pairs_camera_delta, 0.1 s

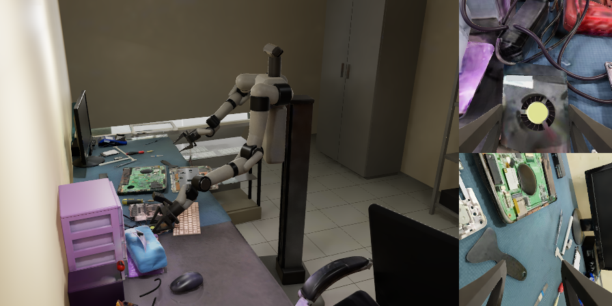R -281 -34 2194, -82 56 -10, -55 -83 -12, 50. L -295 288 1585, -77 63 -6, -34 -33 88, 59. Base. Camera 836, 0 -94 -34

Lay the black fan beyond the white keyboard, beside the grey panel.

R: position x=+0 y=+0 z=+0 rotation rx=+0.0 ry=+0.0 rz=+0.1 grip=-1 | L: position x=-1 y=+3 z=+1 rotation rx=-0.1 ry=-0.1 rz=+0.1 grip=-36 | base forward=+0 left=+0 turn_left=+0.0
